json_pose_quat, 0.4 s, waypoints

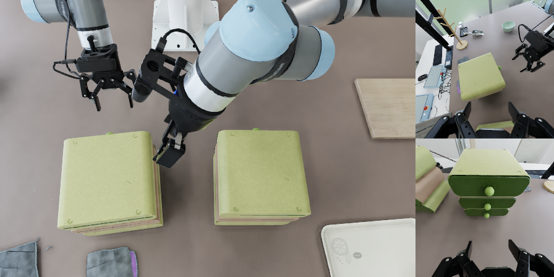R 448 -203 132, 57 5 -82, 9 -100 0, 87. L 634 -47 318, 4 -46 -89, -96 21 -16, 88. Camera 850 8 806, -41 6 -91, 5 100 4
{"right": {"position": [0.448, -0.203, 0.132], "rotation": [0.012, -0.953, -0.044, -0.298], "gripper": 0.087}, "left": {"position": [0.634, -0.047, 0.318], "rotation": [0.125, 0.594, -0.769, 0.199], "gripper": 0.088}}

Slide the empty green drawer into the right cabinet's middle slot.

{"done": true}
